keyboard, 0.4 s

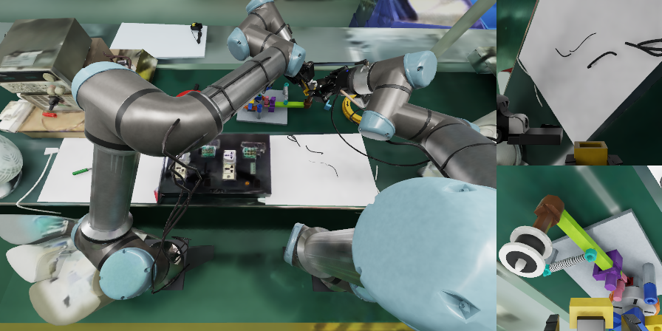R 242 515 513, -43 72 55, -63 20 -75, 50. L 224 534 533, 64 67 -37, -43 71 55, 25. Camera 753, 0 93 38, 100 0 0

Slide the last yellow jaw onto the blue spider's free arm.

R> d6 r10 s8 x1 L> x25
